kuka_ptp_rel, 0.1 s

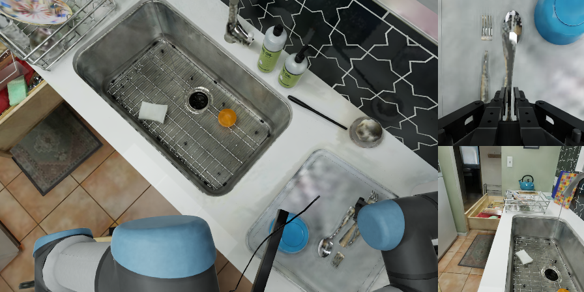R joints -265 -46 65 -103 -95 138, 172 -729 342, -10 10 -99, 68 74 0, 10. Camera 243 -350 1055, 22 -2 -98, -8 -100 0

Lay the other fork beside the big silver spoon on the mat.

PTP_REL {A1 -3.77, A2 2.58, A3 -0.14, A4 -2.49, A5 -0.12, A6 -1.56}
GRIP(0.3)
